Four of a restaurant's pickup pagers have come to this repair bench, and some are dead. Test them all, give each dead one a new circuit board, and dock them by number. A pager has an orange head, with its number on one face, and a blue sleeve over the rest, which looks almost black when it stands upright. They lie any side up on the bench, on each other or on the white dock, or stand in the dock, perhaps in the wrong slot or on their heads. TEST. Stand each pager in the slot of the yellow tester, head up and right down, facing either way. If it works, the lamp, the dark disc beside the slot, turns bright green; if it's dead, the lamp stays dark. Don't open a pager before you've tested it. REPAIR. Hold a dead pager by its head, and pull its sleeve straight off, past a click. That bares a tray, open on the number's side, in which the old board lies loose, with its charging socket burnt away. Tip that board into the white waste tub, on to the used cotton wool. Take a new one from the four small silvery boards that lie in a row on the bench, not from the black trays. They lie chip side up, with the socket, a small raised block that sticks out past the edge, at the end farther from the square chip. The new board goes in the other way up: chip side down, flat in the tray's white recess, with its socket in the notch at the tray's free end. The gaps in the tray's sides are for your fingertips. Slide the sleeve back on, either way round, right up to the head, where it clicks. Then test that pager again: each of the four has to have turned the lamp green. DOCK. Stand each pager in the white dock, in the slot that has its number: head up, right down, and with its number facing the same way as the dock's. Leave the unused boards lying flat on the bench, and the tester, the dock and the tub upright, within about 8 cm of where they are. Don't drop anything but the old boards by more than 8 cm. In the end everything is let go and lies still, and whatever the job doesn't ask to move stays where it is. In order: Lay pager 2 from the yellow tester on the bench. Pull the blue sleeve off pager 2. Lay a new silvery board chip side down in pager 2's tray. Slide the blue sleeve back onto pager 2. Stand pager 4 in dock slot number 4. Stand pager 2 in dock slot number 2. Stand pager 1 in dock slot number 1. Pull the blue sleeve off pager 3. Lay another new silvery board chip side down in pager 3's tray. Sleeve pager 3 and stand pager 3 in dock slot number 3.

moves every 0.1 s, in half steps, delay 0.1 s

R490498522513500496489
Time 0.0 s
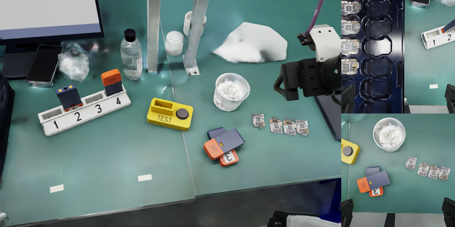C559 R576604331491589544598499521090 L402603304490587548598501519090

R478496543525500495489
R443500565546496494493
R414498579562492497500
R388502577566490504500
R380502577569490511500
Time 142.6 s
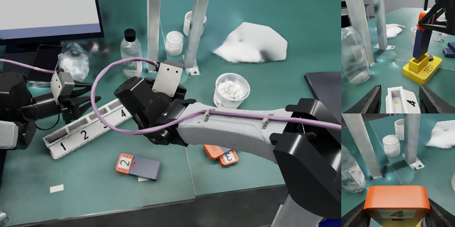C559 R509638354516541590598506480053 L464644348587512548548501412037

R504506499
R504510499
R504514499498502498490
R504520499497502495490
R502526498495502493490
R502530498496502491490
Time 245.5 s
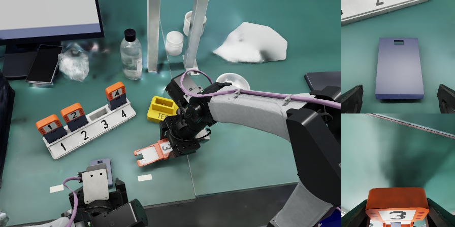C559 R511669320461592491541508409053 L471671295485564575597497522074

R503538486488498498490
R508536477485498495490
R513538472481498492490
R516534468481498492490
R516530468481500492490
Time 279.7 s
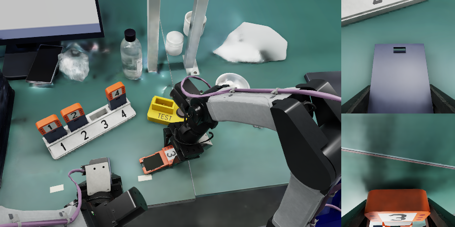C559 R517674318462591481543499410053 L469676301482565574597502522052

R667452511500496500490 L594464489441590509490
R664458506498498502490 L636450499443618498490
R637464505498508502490 L656434515464634485490
R614468509499516504490 L662420526484640475490
R566472508501516504490 L657416529511642465490
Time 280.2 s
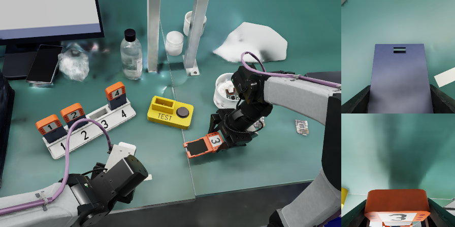C559 R547667325461591486534500406053 L485671302513584552595503470052

R529476507504514503490 L658408536530644457490
R502480502504508503490 L650420536549638454490
R491480496 L641428539560632452490
R491484496504500503490 L619454537552600461490
R491486494 L598468541540570469490
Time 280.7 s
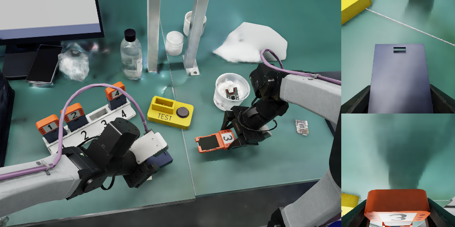C559 R553665327460591489527501404053 L504665309560574530549495413052

R495488495 L579472535524538478490
R497488495 L562474530513514484490
R497488495 L549468523508506487490
R497488495 L545466519508504487490
R497490495 L539466518508504487490
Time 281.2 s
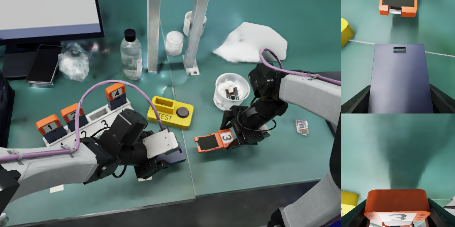C559 R553664327460591490527502404053 L512667313569568524533500405052

R497494493 L538468513508506489490
R497498493 L535470511508506489490
R497500493 L533470508506504489490
R499498496 L531472506506504489490
R499500496 L531472506506504489490
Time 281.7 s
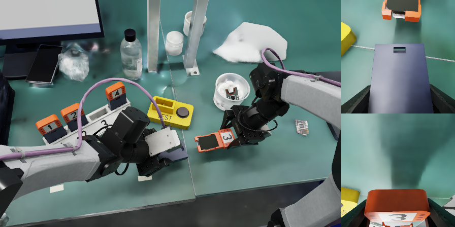C559 R553663327459591491527503404053 L514667314570568524532500405052

L529472507506504489490
L527474507506504489490
L519478508504502491490
L512488502503502494490
L504496499
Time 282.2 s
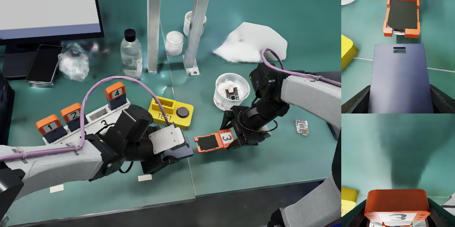C559 R552663326459591491527502404053 L517663315572564525531502405052

hold
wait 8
R498498500 L498502500
R496498499500500502490 L498500500
R494496499499500504490
R492496499499498506490
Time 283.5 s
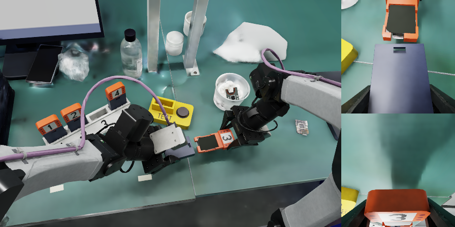C559 R552663326459591491527502404053 L518663315573563525531502405052

R492496499
R492498499
R496500501
hold
hold
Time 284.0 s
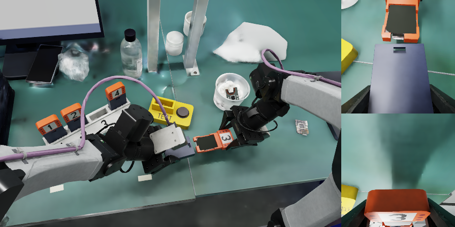C559 R552663326457590490527502404053 L517663315573563525531502405052

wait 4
R498500500 L500500500
hold
R496500497 L500500498
R493500497500496500490
R491500496 L503500496
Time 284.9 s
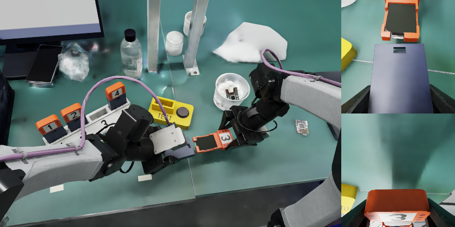C559 R551663326457589490528503404053 L517663315573564525531502405052

R489500494500494500490 L503500494
R489500494 L505500493500502500490
R487500493500494500490 L506500491
R487500493 L506500491
R489500494500494500490 L506500491
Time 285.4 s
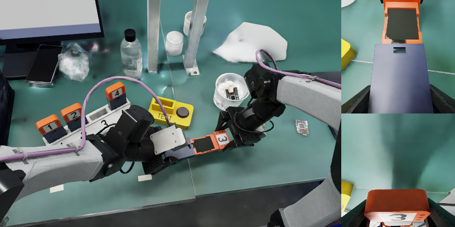C559 R549663325457590488531503405053 L518663315573564524530502405052

R491500494 L505498495
R491498494 L505498495
R491498494 L507498495
R491498496 L507496497
R491498496 L505496497
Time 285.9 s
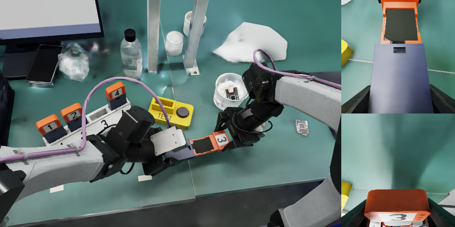C559 R548663324458590488533503406053 L518664314573564523530501404052

R494498497
hold
hold
hold
hold
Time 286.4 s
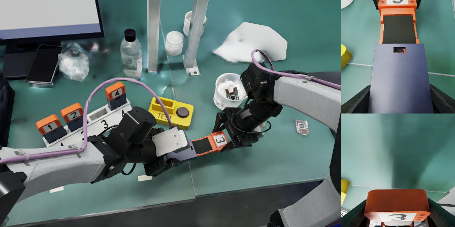C559 R547663324457589487534503406053 L519663314574563524529502404052

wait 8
R494500499
R490498500500502502490
R482500499499504504490
R472500497499504506490
R460500495499504508490
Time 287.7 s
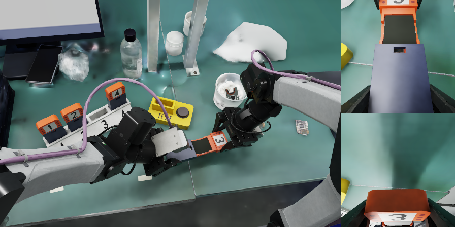C559 R546663324457589487534503406053 L518663314573564524530502405052

R454502493498504510490
R451502491498504510490
R447502490496506509490
R443500487497506507490
R439496487499508508490
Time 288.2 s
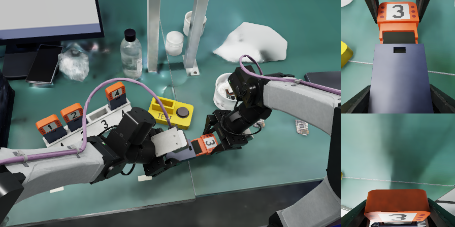C559 R539664322455588485534502406053 L518663314573564524530502405052

R434490482495506513490
R431482479495506517490 L504498501
R429470479493504525490 L506494503
R417458474491502535490 L507492505505504495490
R421456477491500537490 L509490504505504495490
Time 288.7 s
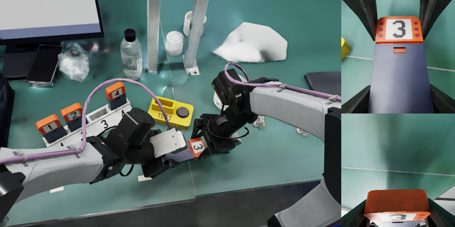C559 R531664318454587484533500406053 L517665313572566523531500405052

R421454475493498537490 L511490504505504495490
R427458476494498531490 L513488505505502495490
R431462475497496528490 L515488505505502495490
R441464479498494522490 L519486508507502495490
R451468481501492518490 L521484510507500493490
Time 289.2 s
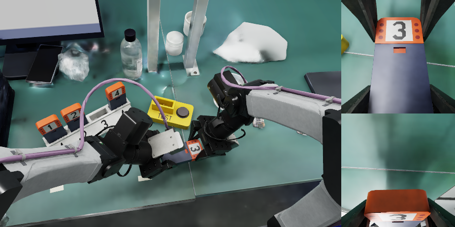C559 R530665317455588484531499405053 L516665312571567521529499404052

R474472487502492509490 L520482512509500494490
R495478493506492501490 L520482512509500494490
R508480501509494496490 L520482512509500494490
R521484508510494490490 L518484512507500493490
R519484510509496494490 L516486511507500495490
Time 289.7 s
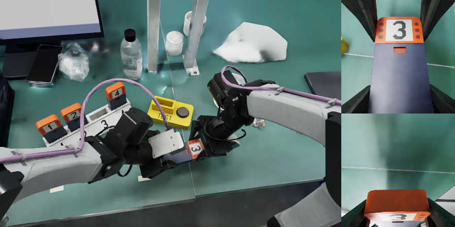C559 R531664318457589485531500405053 L517665312572566522529500404052

R514486511507498495490 L514488511505500497490
R508490510507500497490 L511492508
R506490509507498497490 L508492510
R504492509507498497490 L508494510
R505492507507498497490 L507494507
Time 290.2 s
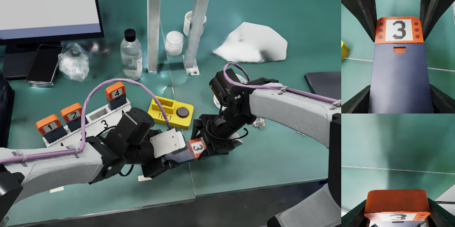C559 R532663318458589486532500405053 L517664313573565522529501404052

R505494507505498497490 L507496507
R503494505 L504496503
R503496505 L504498503
R502498502
hold
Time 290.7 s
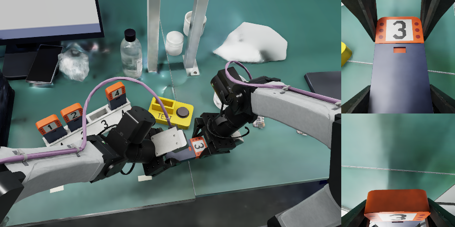C559 R532663319458590487532501405053 L518663313573564523529501404052

hold
hold
hold
hold
L498500500500500500520
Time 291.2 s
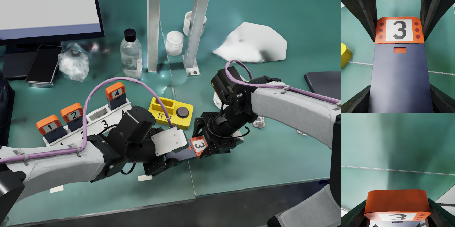C559 R533662319459590488532501405053 L518663314573564523529502404052

R500500498498500502490 L496500499500500500520
L487502493495500503519
L475512483490502508500
L453510471481502515500
R499500504 L436500460476502520500
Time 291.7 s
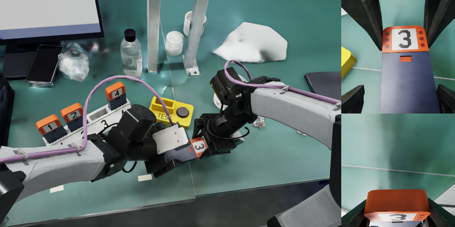C559 R533662318459590487534501406053 L519662315574563524529503404072

L424456473481498505500
L413414498488494486500
R503496507505496495490 L390390522500486469500
R510494510511488486490 L372394531503482462500
R514476535535466468490 L360410533507480461500
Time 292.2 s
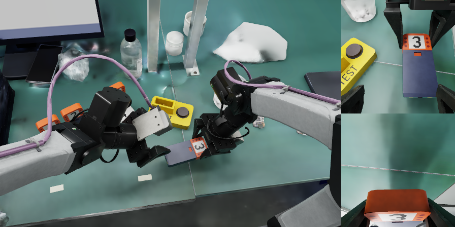C559 R533662318460591487534502406053 L506646319577556529535501406072

R516460556558444452490 L359416537512480459500
R500436577582428442490 L355424538517482463500
R491420594597422439490 L355428538523484464500
R482404605606428436490 L364454531517482475500
R477394614612434434490 L377478526509480483500
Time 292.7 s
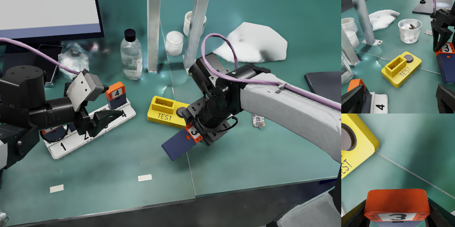C559 R529653328482598513568521430053 L475629334579531552554504416072

R469384620618448435490 L417502507500486492500
R465372624622458435490 L446518496491490496500
R465366620624476438490 L477528483486496497500
R466362614623492440490 L488530477486500497500
R470390596606508443490 L490530478486500497500
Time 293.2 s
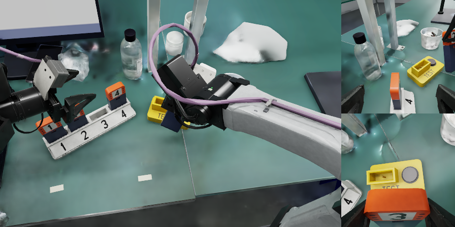C559 R519637343499575566595522477053 L462625340575524562562508422072

R475424581590520446490 L490530478486500497500
R476474561557520458490 L492532478484500499500
R473496544535518476490 L492532476484500499500
R479498527522514494490 L493526480486500497500
R481498517515510505490 L495516485490500498500
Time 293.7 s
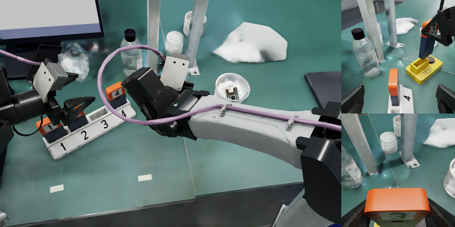C559 R512634354515547587598502482053 L461628338575526561562505422072

R487502506513508507490 L498502491
R491508504513508507490 L501496496
R491510502511508504490 L500496498
R494512501510508502490 L500498500
R498510502510508500490
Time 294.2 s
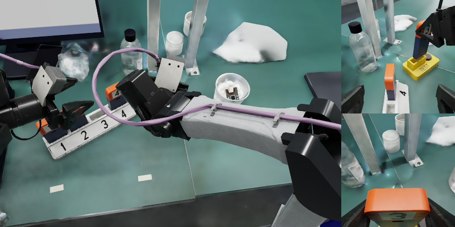C559 R510637354515547587598503482053 L461629337575527560562502422072

R502504502511506498490
R501500504511506498490
R503498505511506498490
R503498505513506498490
R503498505512506500490
R504500503511506498490
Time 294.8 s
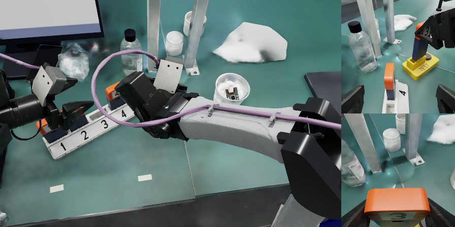C559 R509638354514547587598504482053 L461629337575527560562502422072

R504498503507506497490
R504496501505504497490
R504494501
R502494500
hold
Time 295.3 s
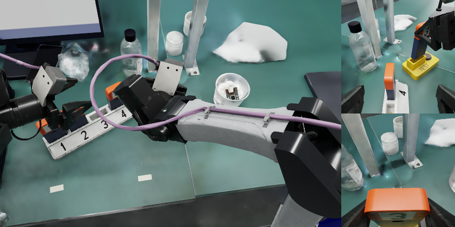C559 R510638354517543589598504479053 L461629337575527560562502422072

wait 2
R500500500502502502490
R502500500503504505490
R504504501503506505490
R504510501501506504490
R502518502500504502490
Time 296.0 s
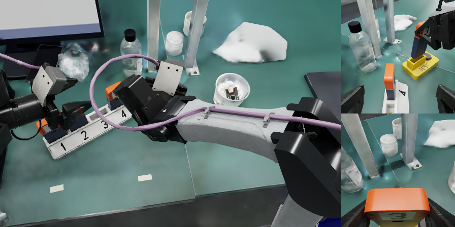C559 R510638354518542589597504478053 L461629337575527560562502422072

R500524502496502497490
R500526500
R500526500496500497490
R500526500496500497490
R500532500495500495490
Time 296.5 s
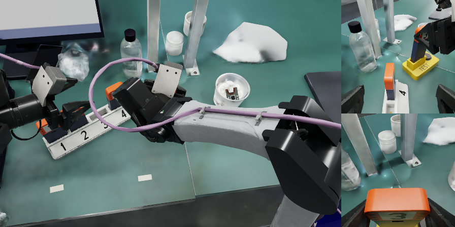C559 R510641355519543588597503477053 L461629337575527560562502422072

R502544498494500491490
R504552499490500488490
R504554499490500488490
R504550499490498488490
R504534501494498491490
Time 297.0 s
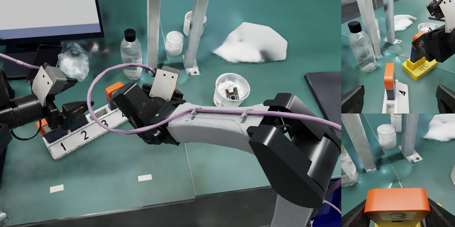C559 R509646355521544588597500477053 L461629337575527560562502422072

R501520504495498495490
R503510505
R503504505498498500490
R505504505
R506506503
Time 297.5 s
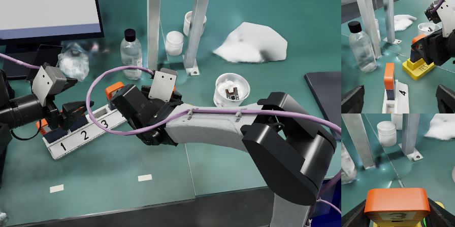C559 R509648355521544588597499478053 L461629337575527560562502422072

R506506501
R504506501
R504506501
R504506501
R504506501
R504504501
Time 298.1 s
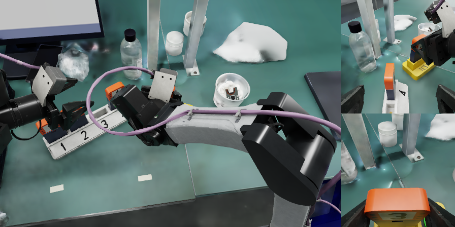C559 R509648355520543588598499478053 L461629337575527560562502422072

R504504501
R504504501
hold
hold
hold
